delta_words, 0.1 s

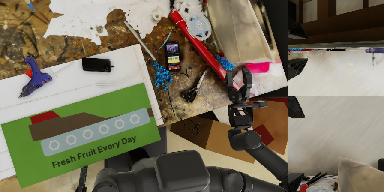R 550 783 159, -8 -1 100, 0 100 1, 106. L -152 1052 -354, 13 0 99, 0 -100 0, 43. Camera 1066, 16 99 3, 99 -16 0

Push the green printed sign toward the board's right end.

R right 0 open 1 L right 17 up 1 near 6 ccw 2 tipright 1 open 1
